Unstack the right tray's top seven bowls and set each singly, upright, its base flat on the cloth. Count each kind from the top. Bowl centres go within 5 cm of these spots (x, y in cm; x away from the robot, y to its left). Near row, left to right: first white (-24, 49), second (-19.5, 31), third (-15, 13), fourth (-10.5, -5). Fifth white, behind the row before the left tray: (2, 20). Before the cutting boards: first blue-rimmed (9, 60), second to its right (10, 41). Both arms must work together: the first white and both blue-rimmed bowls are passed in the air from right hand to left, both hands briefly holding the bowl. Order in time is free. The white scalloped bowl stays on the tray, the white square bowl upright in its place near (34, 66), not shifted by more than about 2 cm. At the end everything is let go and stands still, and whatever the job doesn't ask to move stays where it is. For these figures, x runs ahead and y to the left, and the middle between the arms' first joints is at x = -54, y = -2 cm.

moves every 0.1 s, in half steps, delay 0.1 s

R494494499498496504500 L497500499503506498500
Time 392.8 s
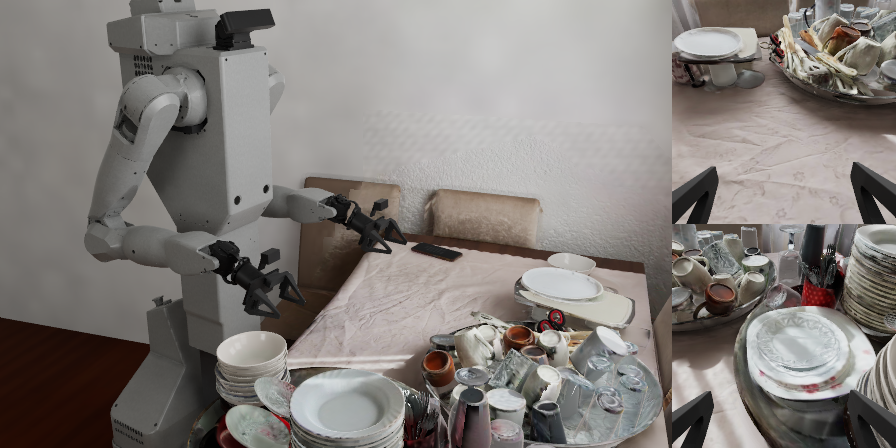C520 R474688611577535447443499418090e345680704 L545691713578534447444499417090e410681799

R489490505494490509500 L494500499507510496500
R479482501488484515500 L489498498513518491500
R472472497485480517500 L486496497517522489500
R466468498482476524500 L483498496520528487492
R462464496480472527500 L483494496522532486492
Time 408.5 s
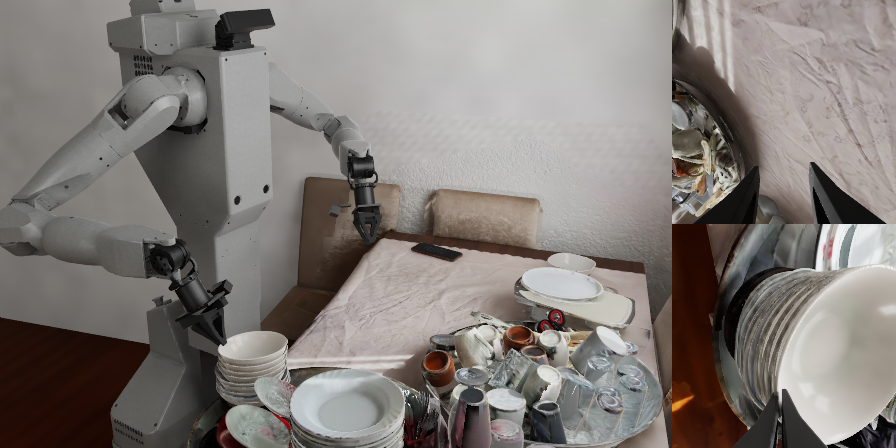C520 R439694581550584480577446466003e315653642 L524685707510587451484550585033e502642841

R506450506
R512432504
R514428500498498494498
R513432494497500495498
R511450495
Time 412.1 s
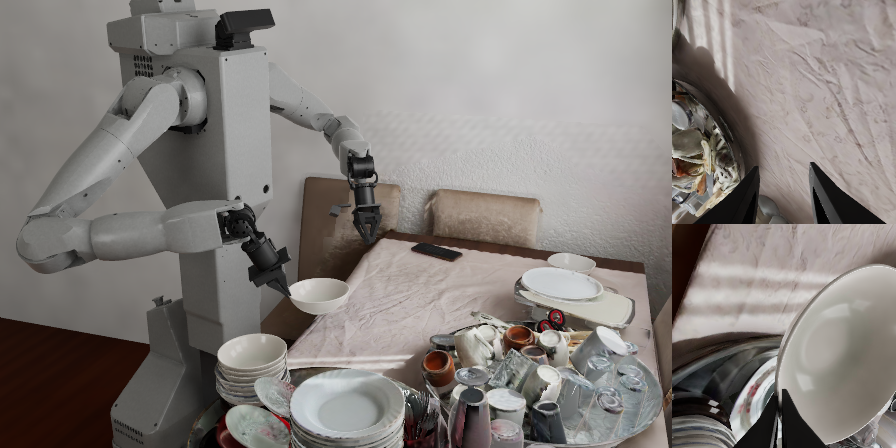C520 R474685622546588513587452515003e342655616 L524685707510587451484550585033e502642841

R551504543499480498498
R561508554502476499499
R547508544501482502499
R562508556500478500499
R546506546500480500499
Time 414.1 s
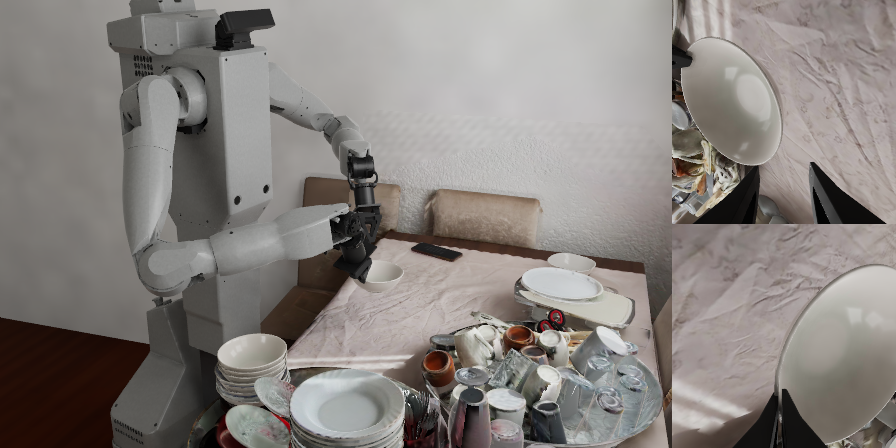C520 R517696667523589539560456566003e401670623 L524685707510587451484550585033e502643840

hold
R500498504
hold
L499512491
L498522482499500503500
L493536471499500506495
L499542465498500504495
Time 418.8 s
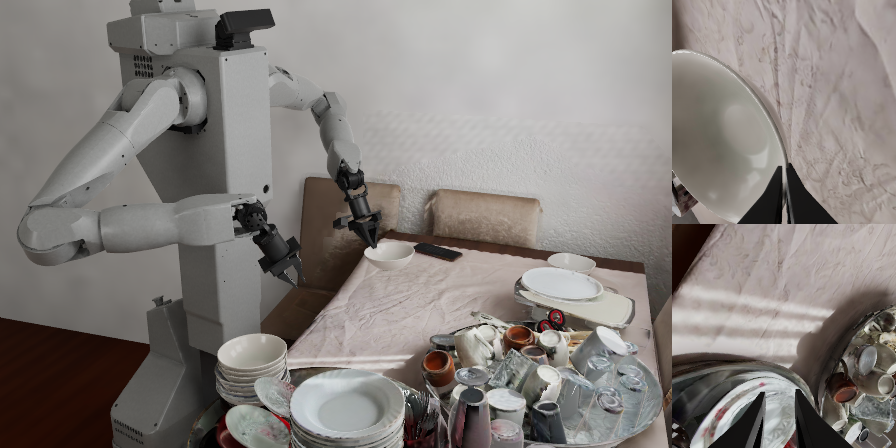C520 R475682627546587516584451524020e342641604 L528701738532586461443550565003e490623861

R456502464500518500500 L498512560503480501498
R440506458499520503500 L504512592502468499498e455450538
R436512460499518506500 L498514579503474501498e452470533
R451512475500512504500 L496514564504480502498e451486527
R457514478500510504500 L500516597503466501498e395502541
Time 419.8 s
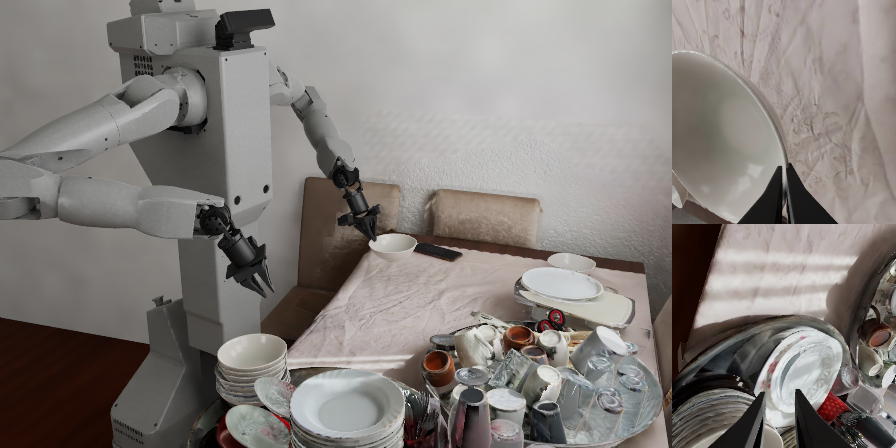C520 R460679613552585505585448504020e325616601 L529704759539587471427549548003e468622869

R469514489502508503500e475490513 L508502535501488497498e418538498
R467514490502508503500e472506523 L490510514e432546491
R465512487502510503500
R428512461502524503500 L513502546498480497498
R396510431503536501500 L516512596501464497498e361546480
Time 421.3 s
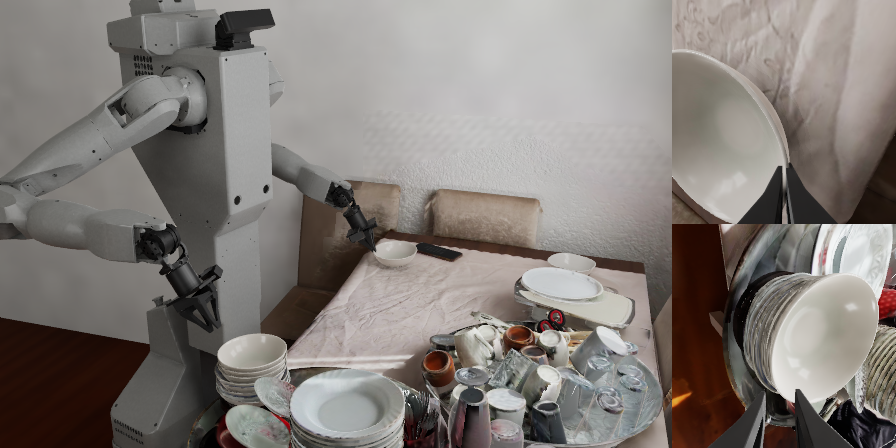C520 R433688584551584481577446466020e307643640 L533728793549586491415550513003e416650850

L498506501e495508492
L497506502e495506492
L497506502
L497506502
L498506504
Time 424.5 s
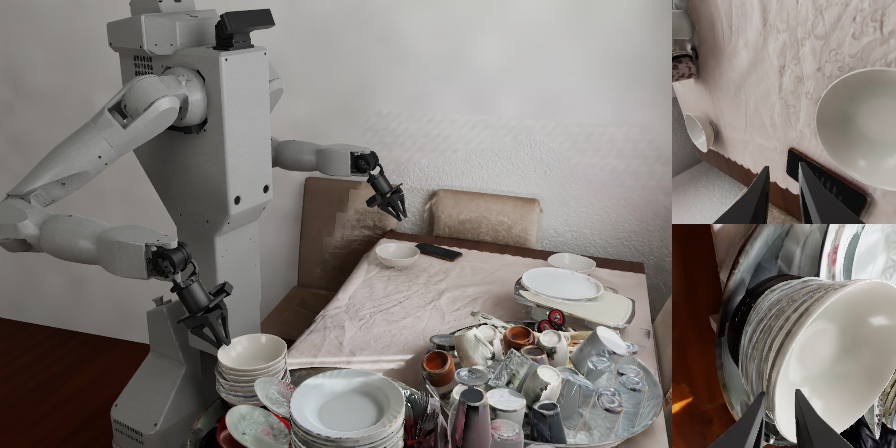C520 R439696583551584481578446467020e313650640 L556693781554577466435564541020e428659846

L523478492501508497500e519522481
L513488494
L503498498
hold
L498504501
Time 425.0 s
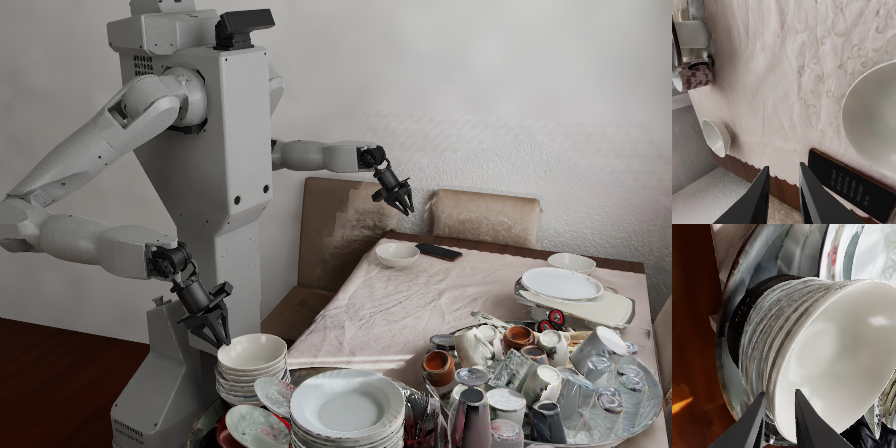C520 R439696583551584481577446467020e313650640 L560689780554576464438565544020e432661845

L498504501
L498504501
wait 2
R497502499497500499495
R497504499497500499495
R497504502500500500483
R499502503501500502486
hold
R500500504
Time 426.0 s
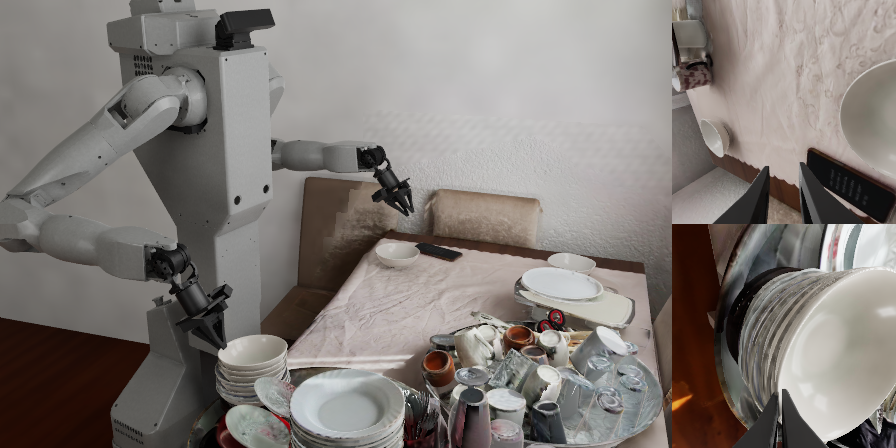C520 R439697582551584479577445467003e313650640 L559690780554576464438565544020e432661844

R499502506
R499500506
R502484506
R503468505
R507446507
R513430509
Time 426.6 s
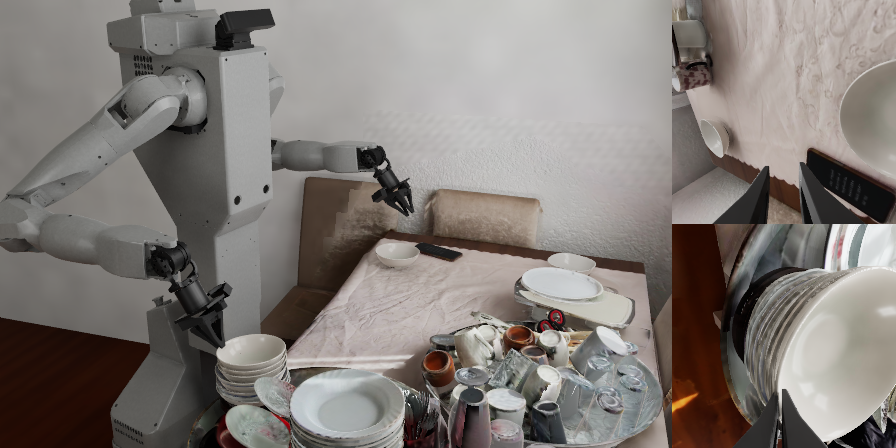C520 R437695583548586481578448465003e313650640 L559690780554576464437565544020e432661844

R517426504497496495498
R515432498497498495498
R512448497
R513460499
R511472498
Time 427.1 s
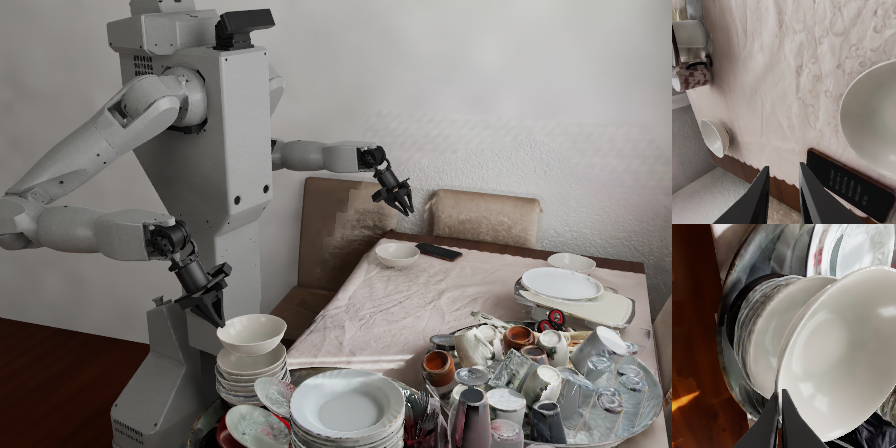C520 R438685584548586482578448466003e313648638 L559690780554576464437565544020e432661844

R510478496
R508482497
R508482497
R508482497
R508482497
R508484497
R508488497
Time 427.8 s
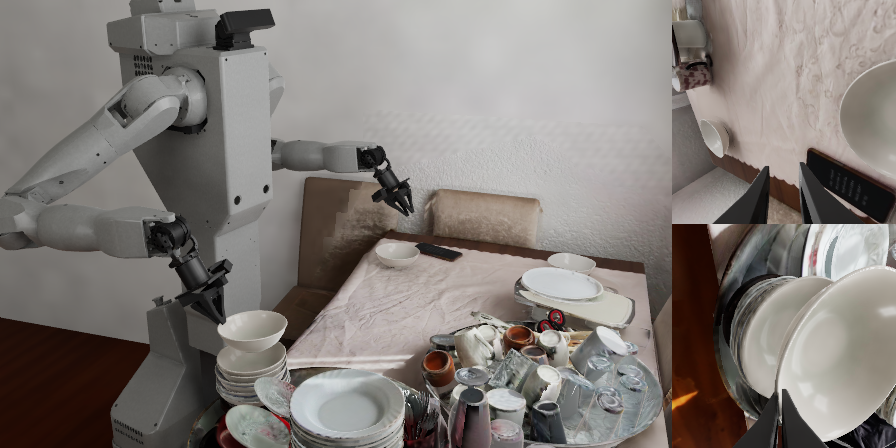C520 R439682584549585481578448466003e313648637 L559690780554576464437565544020e432661844

R506494498
R504496500
R503496501
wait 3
R511498517499494498498
R522498534500490500498
R536500560500484500498
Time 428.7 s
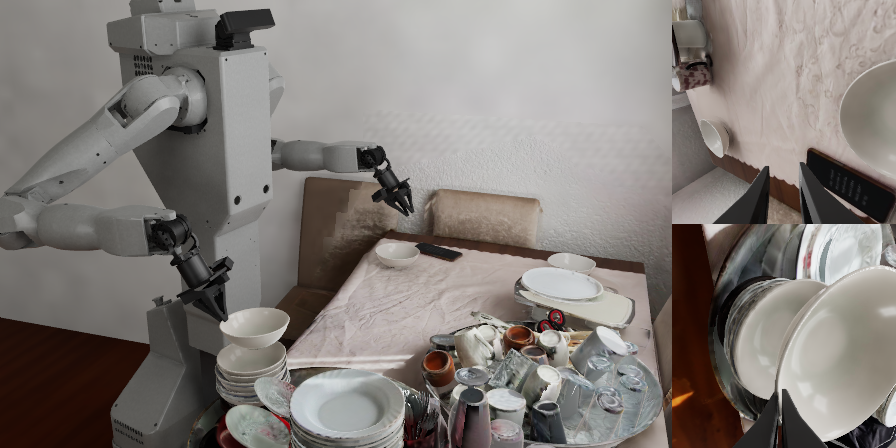C520 R441682586550585482579447469003e314648635 L559690780554576464437565544020e432661844

R544498572498480501498
R554498591498476501498
R561496599498474501498
R568500606498470501498
R565502598497472502498
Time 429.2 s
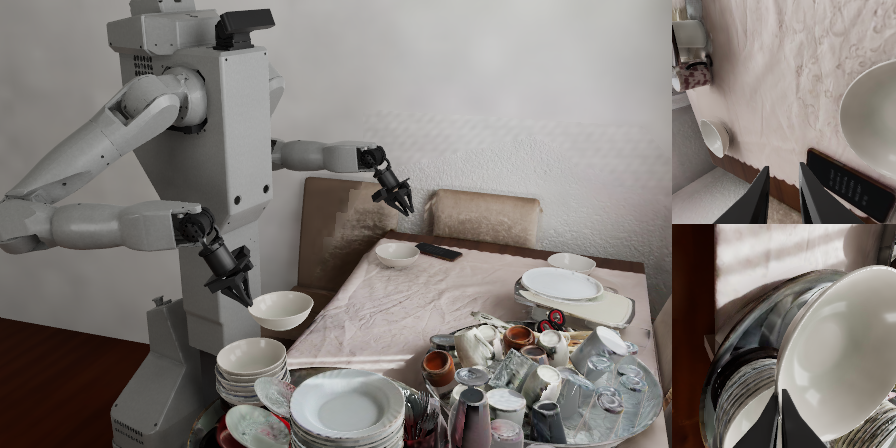C520 R454684612551586495585449486003e319648629 L559690780554576464437565544020e432661844

R546496556496484500498e537504465
R543496549496486498498e538510474
R534500538496488498498
R539506558500484500498
R532504551500486500498
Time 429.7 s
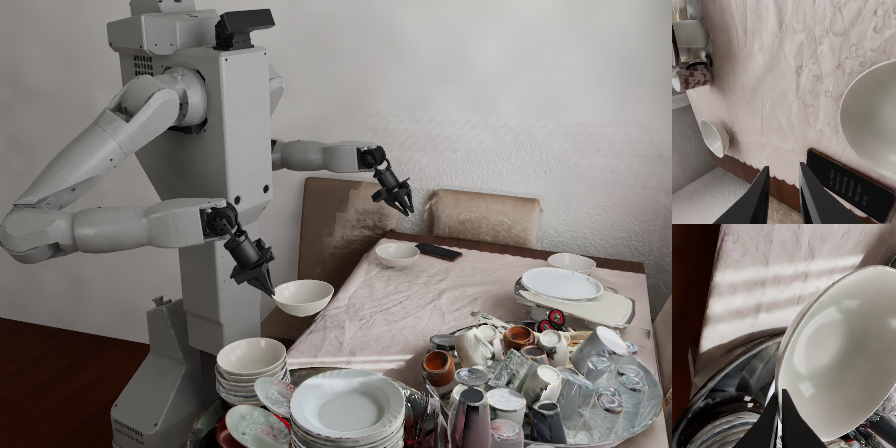C520 R463686626550587501587450498003e329651623 L559690780554576464437565544020e432661844

R546502561499482498498
R537502547499486498498
R549504561499482498498
R536506546499488498498
R550508568499482498498
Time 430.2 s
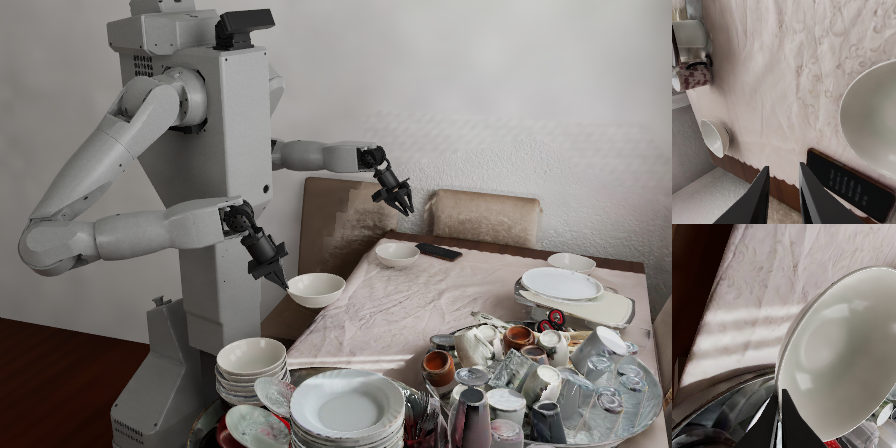C520 R472689641549587507586451511003e339659624 L559690780554576464437565544020e432661844

R535504547499488498498
R549510573502482499498
R562512593500476500498
R576518615501468502498
R582510621503468498498
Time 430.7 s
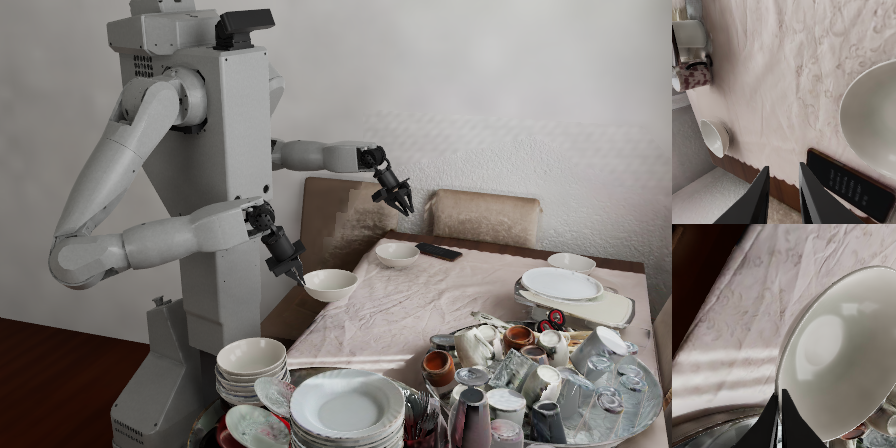C520 R482694661544588516584453528003e355669629 L559690780554576464437565544020e432661844

R580510615501470497498
R579512609500472500498
R577514617503472501498
R577512620502470499498
R575512621502470499498
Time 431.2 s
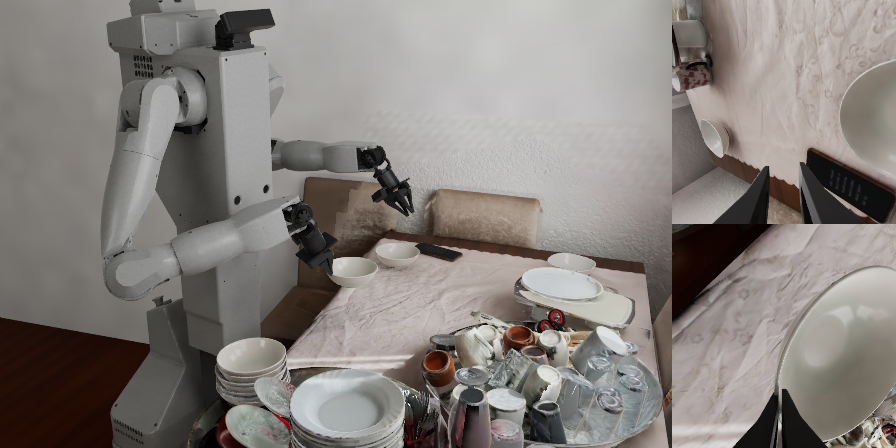C520 R499699690537589528575454548003e381680640 L559690780554576464437565544020e432661844

R575514618500470500498
R575514618500470500498e614508548
R575516621501470502498e614502548
R575518618500470500498
R568538606502474499498
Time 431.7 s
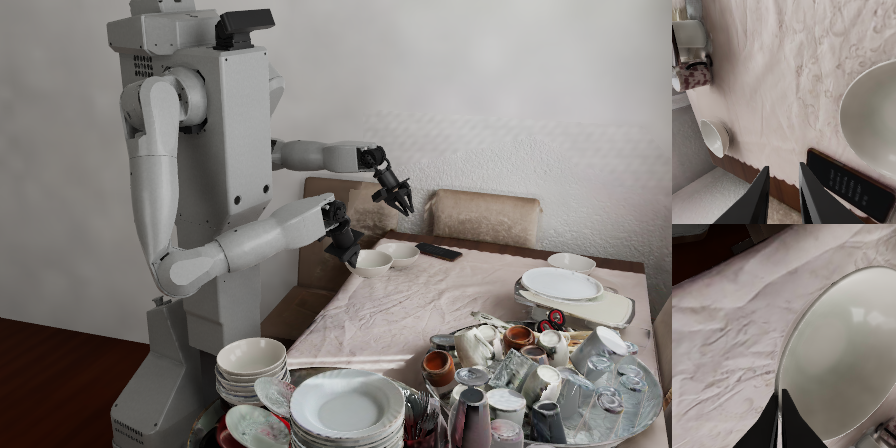C520 R516706716527590535561456566003e404683651 L559690780554576464437565544020e432661844

R558558598502476499498
R535576566501484502498
R520580539499490503498
R506564520
R503552508
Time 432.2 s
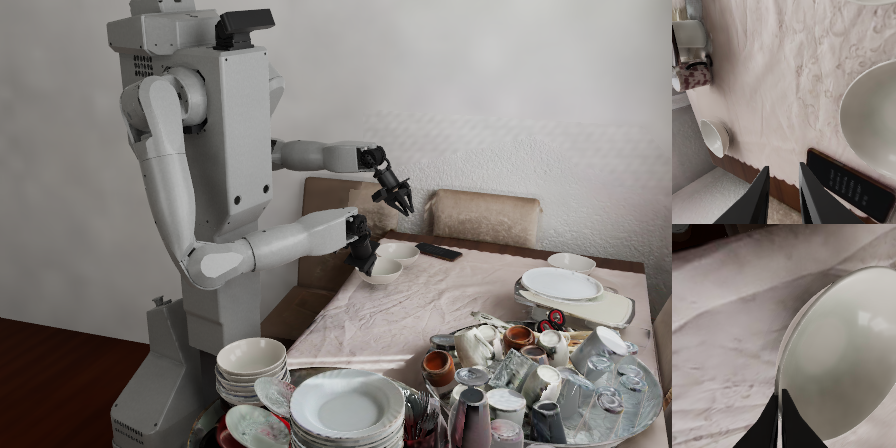C520 R524723730523589539553455572003e415682659 L559690780554576464437565544020e432661844

R500530512
R497522514
R495514510
R496508509
R495508508
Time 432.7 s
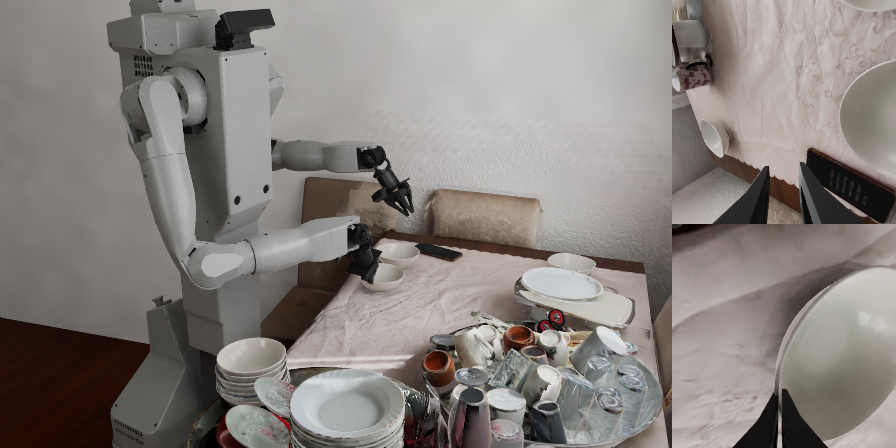C520 R526726730524588540552453571003e415682660 L559690780554576464437565544020e432661844

R495506508
R495508508
R494506509
R494508509
R495508508
R495506508
R495508508
R495508508
R495506508
R495508508
R494508509
R494506509
R495506508
R495506508
R494508506
R495508508
R495506508
R495506508
R494508509
R494508509
R495506508
R494506506
R494508506498498501518
R495506508498498501519
R494508506498498501514
R493508504
R493508504
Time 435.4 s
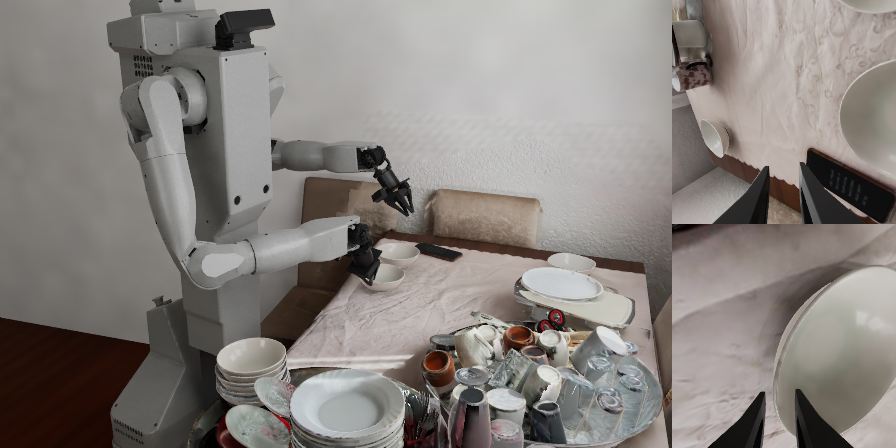C520 R526726730525588541552452571020e415682660 L559690780554576464437565544020e432661844

R493510504
R492510503
R488490496
R484472486
R472450471497502502500
R465442449497506502500
R444450417498516501500
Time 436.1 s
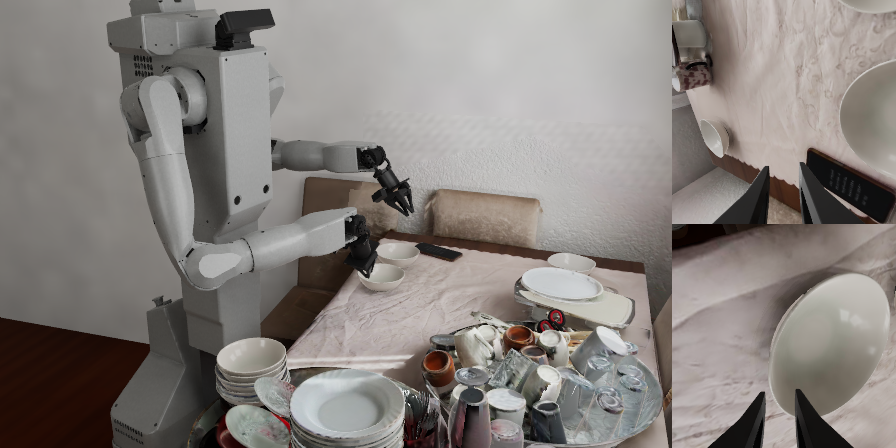C520 R523715726526588540552452571020e410682655 L559690780554576464437565544020e432661844

R426466403498522501500
R407488388498528504500
R404496388496528505500
R433506429496518505500
R435502432498518504500
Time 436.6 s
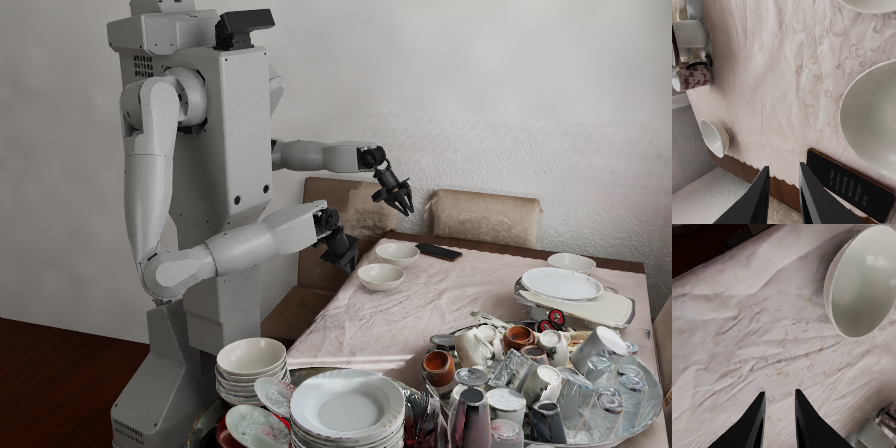C520 R507706701536588533566452558020e391681642 L559690780554576464437565544020e432661844

R430492417499524503500
R441494438499516503500
R432506423496518505500
R426498417499524503500
R438494437499518503500
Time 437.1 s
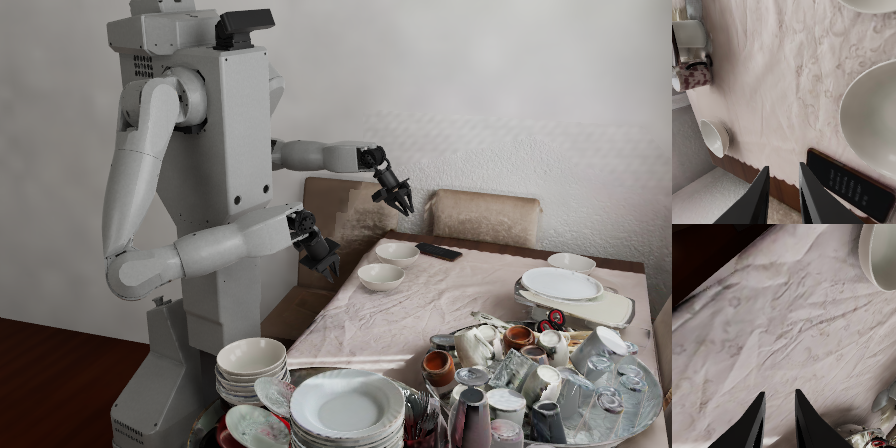C520 R497702686542586528573450546020e375677635 L559690780554576464437565544020e432661844

R429504422497520507500
R428498418500524504500
R438496437499518503500
R429508429497518507500
R452508462500512504500
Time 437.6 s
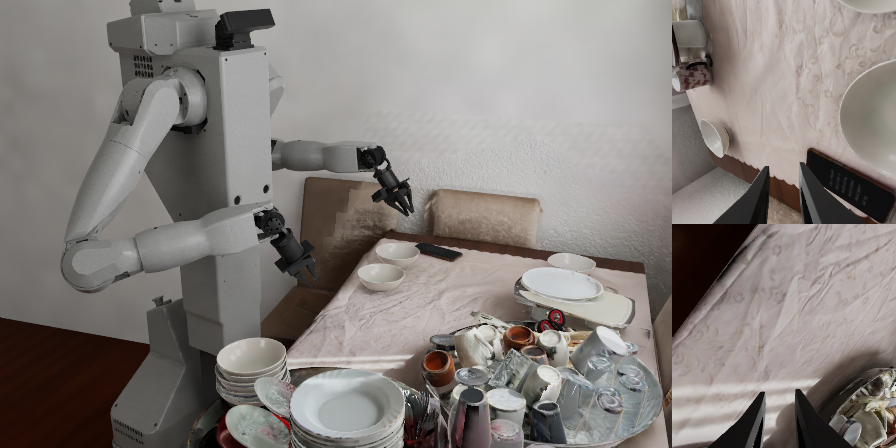C520 R483698665548586519580449531020e353667626 L559690780554576464437565544020e432661844

R440498439500516504500
R454504454499512506500
R442500435499518506500
R451506457499512506500
R443502444500516504500
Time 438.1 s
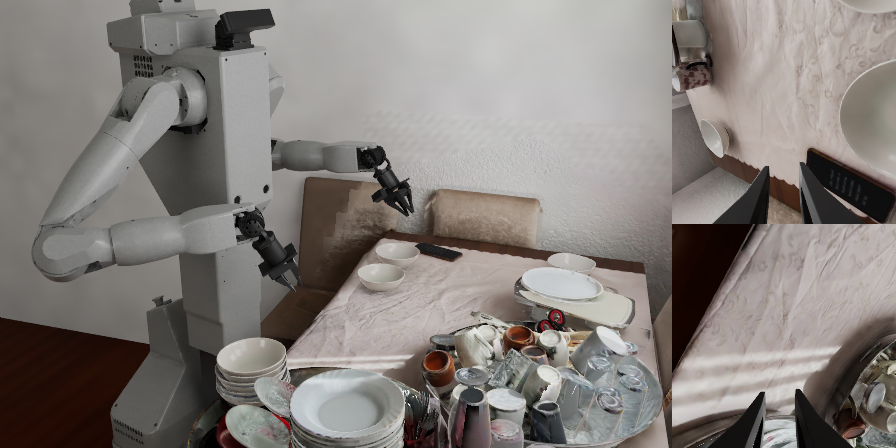C520 R473693650551585512583447520020e340657620 L559690780554576464437565544020e432661844

R451506457500514504500
R443504444499516506500
R448508455500512507500
R446504449502514506500
R448506452502514506500
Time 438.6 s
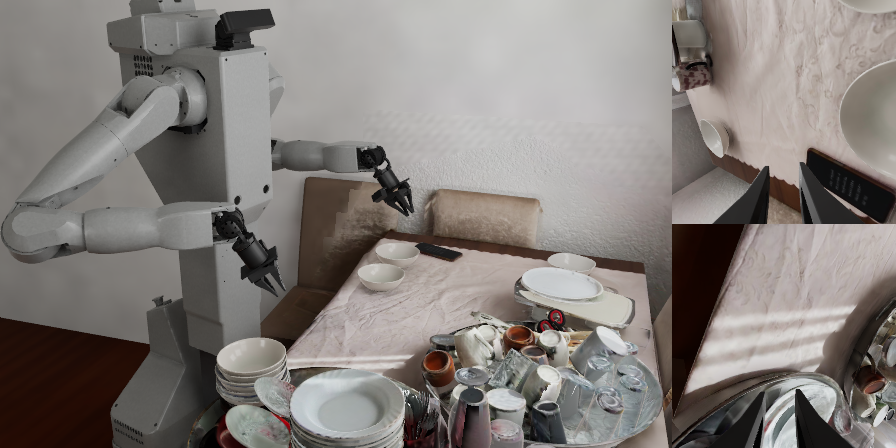C520 R464690637553585506584447509020e328644616 L559690780554576464437565544020e432661844

R445506452499514506500
R446510456502514506500
R458512475503508508500
R459514476502508506500
R460508471500510504500
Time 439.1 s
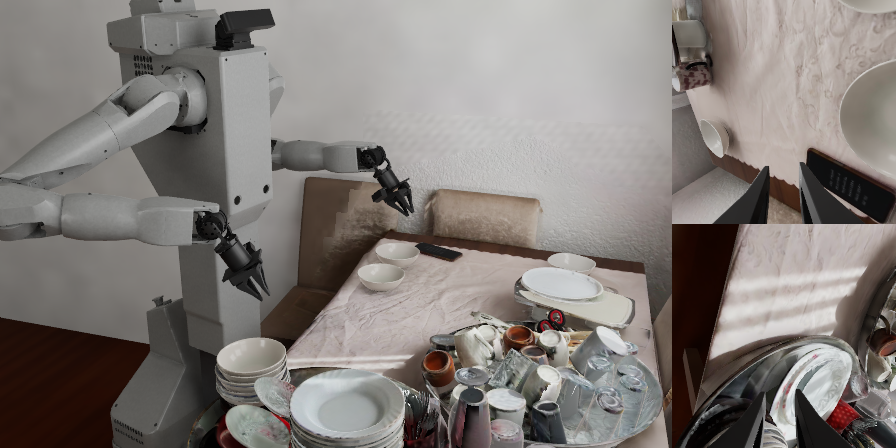C520 R457688627554584500584446501020e320632613 L559690780554576464437565544020e432661844

R458508468502512506500
R435504439503520508500
R417496411502528503500
R395490380502536503500e408512616
R376486354504544502500e404540651
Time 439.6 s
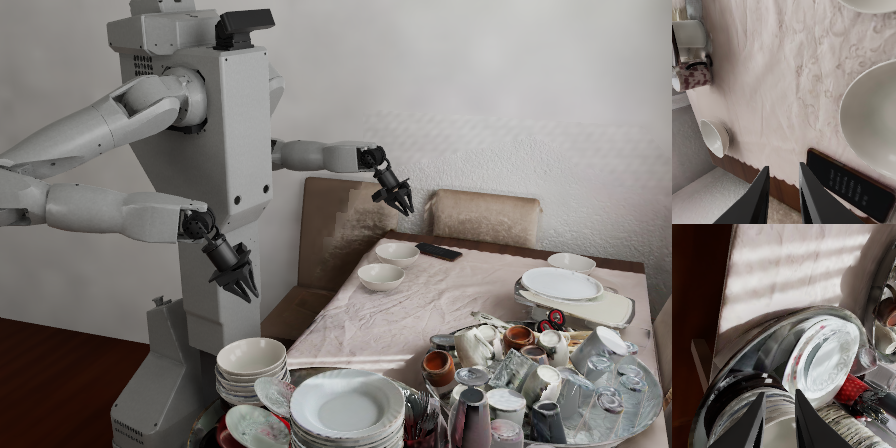C520 R451683615555583493583445493020e313627618 L559690780554576464437565544020e432661844

R364494340507548503500e414562666
R358504330505552504500e434570661
R388532351505544504500e468576625
R425558379505536504500e497578588
R458566420505524504500e513570558
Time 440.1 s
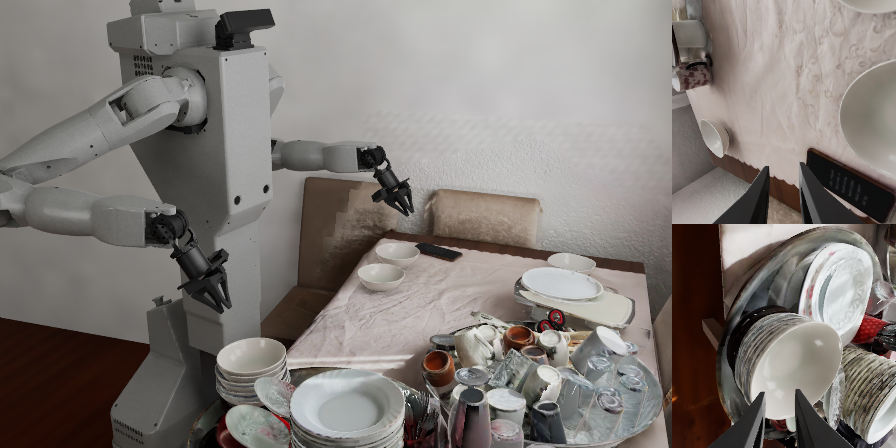C520 R435683590553583481578444472020e305635634 L559690780554576464437565544020e432661844

R489554464504510502500
R504524500
R498510501e506512506
R494510502e503508508
R491510501
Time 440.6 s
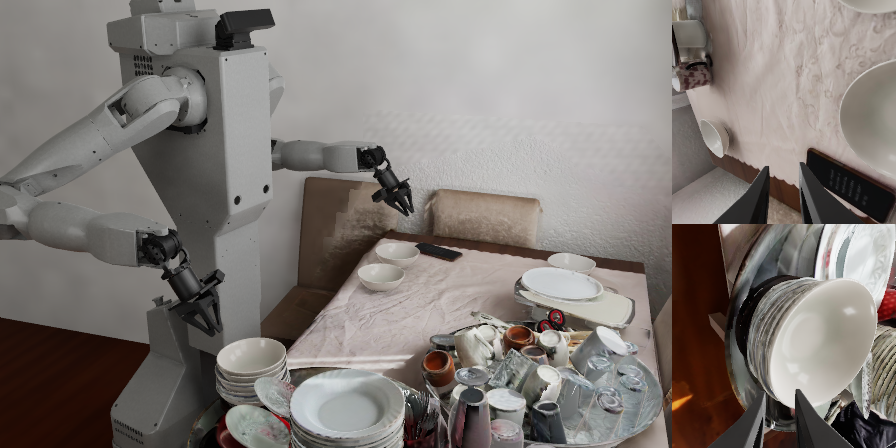C520 R435689585552583480577444468020e307643640 L559690780554576464437565544020e432661844

R490514504
R490514504
R489514502
R489514502
R490514504
R490514504
R490514504
R490512504
R490514504
R494510502
R494508502
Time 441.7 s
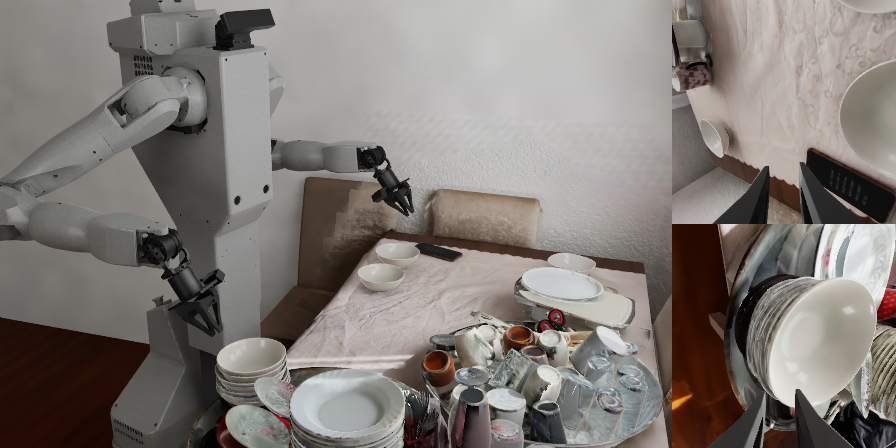C520 R435689585552583480577445468020e307643640 L559690780554576464437565544020e432661844

R494508502
R494508502
R494508502
R494510502
R496508500
R496504500
R496504500
R497504502
R498504501
hold
R501518497
R504532495
R511542491
